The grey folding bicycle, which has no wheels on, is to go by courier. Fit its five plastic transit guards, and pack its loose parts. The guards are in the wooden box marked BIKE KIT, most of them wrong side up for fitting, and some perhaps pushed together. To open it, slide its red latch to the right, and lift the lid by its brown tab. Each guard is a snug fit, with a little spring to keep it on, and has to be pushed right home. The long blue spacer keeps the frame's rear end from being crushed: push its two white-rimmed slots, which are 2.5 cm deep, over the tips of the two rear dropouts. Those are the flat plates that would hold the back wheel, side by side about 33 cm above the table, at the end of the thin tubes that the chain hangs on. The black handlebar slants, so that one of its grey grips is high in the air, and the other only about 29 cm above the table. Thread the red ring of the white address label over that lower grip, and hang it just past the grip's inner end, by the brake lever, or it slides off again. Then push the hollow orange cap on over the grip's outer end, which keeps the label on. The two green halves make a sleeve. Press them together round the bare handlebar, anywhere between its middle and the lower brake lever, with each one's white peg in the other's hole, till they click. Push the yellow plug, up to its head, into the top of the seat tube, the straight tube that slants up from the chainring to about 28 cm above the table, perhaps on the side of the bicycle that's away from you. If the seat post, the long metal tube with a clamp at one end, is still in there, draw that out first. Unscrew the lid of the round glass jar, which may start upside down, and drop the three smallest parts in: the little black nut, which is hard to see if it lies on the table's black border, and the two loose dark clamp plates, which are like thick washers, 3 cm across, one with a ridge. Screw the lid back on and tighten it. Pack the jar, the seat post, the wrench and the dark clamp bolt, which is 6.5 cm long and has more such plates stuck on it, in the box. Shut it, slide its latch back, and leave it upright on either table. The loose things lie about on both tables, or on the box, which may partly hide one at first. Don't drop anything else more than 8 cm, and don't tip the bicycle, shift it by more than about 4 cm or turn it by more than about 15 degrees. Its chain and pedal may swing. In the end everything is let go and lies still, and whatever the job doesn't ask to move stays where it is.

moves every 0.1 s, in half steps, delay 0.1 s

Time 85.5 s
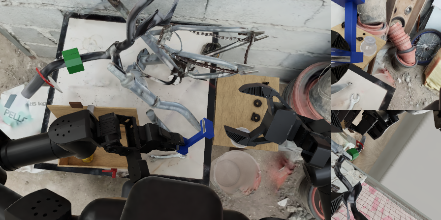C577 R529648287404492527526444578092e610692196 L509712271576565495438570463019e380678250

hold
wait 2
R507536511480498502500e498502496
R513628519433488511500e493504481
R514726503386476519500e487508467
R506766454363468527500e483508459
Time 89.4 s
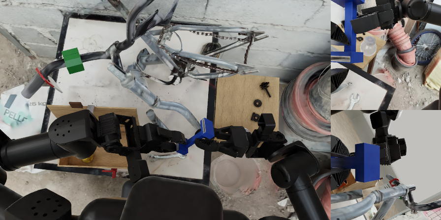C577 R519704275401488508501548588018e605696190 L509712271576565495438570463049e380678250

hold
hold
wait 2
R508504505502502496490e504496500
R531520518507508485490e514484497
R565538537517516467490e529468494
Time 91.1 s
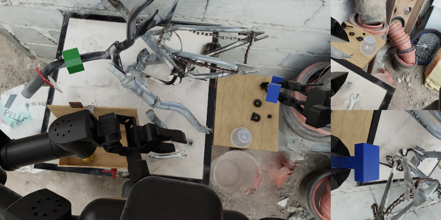C577 R584693317447566553496435576018e627654200 L509712271576565495438570463051e380678250

R481396567547460441490e507428565
R460410555540460449490e501440562
R450424544535462459490e497454558
R451442532527468468490e494464548
R462458521518476477490e495476536
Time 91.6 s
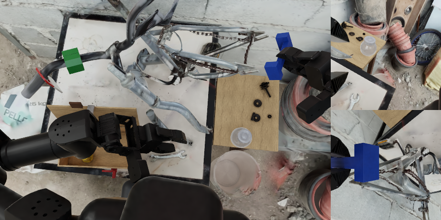C577 R574672330457567560443428540018e628639214 L509712271576565495438570463051e380678250

R477472512511486489490e496488522
R494490506504496496490e500496506
hold
hold
hold
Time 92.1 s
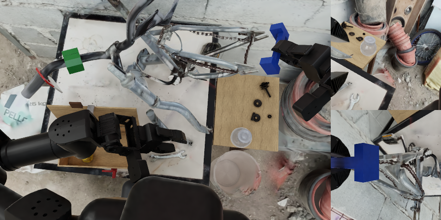C577 R571668332457567561437429533018e628636218 L509712271576565495438570463051e380678250

hold
R494502502
R490504501
R488506499
R490508497
R494506498
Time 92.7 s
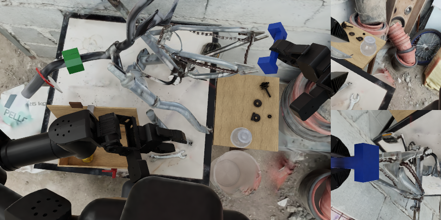C577 R569669332457566561437429532018e628636218 L509712271576565495438570463051e380678250

R494506500
R494506502
R492508499
R494506500
R494506500
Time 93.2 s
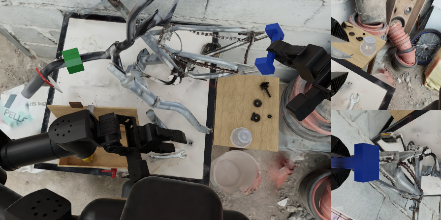C577 R568670332457566561437429532018e628636218 L509712271576565495438570463051e380678250

R494508502
R492508499
R494506500
R496506500
R496508502
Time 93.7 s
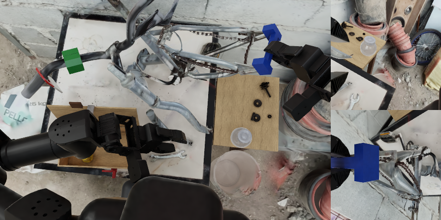C577 R567671332457566561437429532018e628636219 L509712271576565495438570463051e380678250

R494508502
R494506500
R498504500
hold
hold
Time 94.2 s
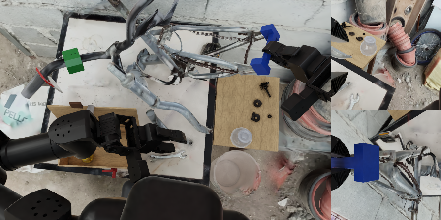C577 R566672332457566561437429532018e628636219 L509712271576565495438570463051e380678250

hold
R496506500
R494506502
R492506501
R492506501
R492510499
R490512499
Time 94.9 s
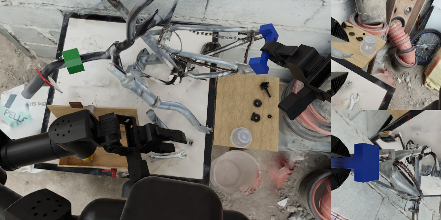C577 R565672333457566562438429532018e628636220 L509712271576565495438570463051e380678250

R490512497
R490512495
R490510497
R490510499
R492508499
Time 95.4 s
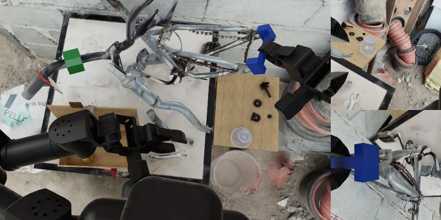C577 R564674334457566562437429533018e627636220 L509712271576565495438570463051e380678250

R492506497
R492506499
R490508499
R492508497
R494504498
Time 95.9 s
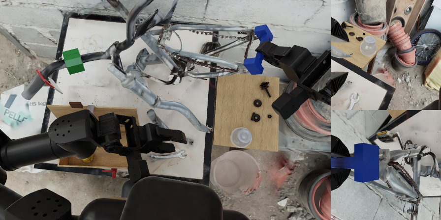C577 R563675334458566562437429533018e627636221 L509712271576565495438570463051e380678250

R494504498
R494504498
R494504498
R494504498
R494504498
R494504498
R494504498
R494504498
R496504498
R496502496
R496502498
R496502498
R494504498
R492508497
R492508497
R492506497
R492506495
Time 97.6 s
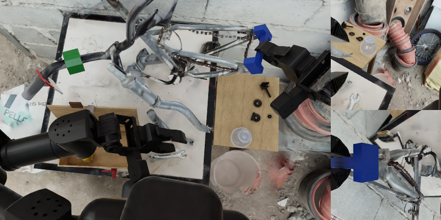C577 R563676335458566562438429533018e627636221 L509712271576565495438570463051e380678250

R492506495
R492506495
R492506495
R492506495
R492506495
R492506495
R492506493
R492506493
R492506495
R492506495
R492506493
R494504494498496500534
R496502494498496500534
R502500498500498500528
R508496503500502500512
R508498503
